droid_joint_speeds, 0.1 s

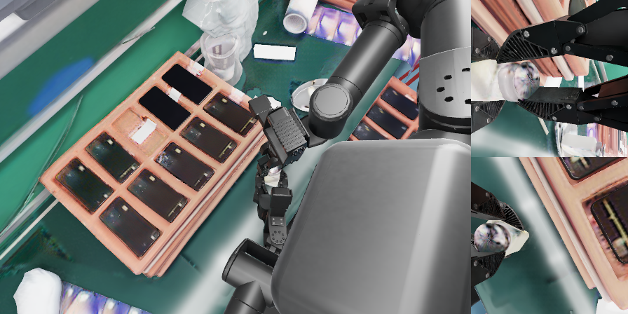R joints -63 -76 106 -152 -140 -27 -75, 198 -212 100, 1 -1 -100, -56 -83 1, 42. L joints -21 25 -90 -108 25 18 26, 203 -215 50, 42 -81 -41, -89 -45 -3, 44. Camera 163 56 844, 18 -30 -94, -86 -52 0

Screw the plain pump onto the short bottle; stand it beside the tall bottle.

[0.20, 0.23, -0.07, -0.10, -0.06, -1.12, -0.06, 0.74, 0.00, 0.00, 0.00, 0.00, 0.00, 0.00, 0.00, 0.74]
